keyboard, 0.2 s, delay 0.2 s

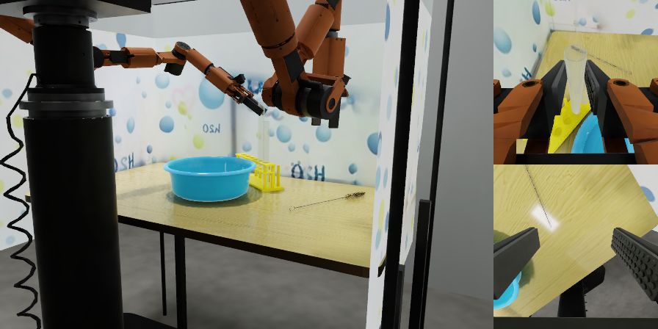R 177 88 925, -2 100 -2, 30 -2 -95, 73. L 40 69 1239, 75 58 -31, -38 0 -92, 19. Camera 308, 0 19 98, 100 0 0

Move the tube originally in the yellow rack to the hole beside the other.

L> f13 s1 x19
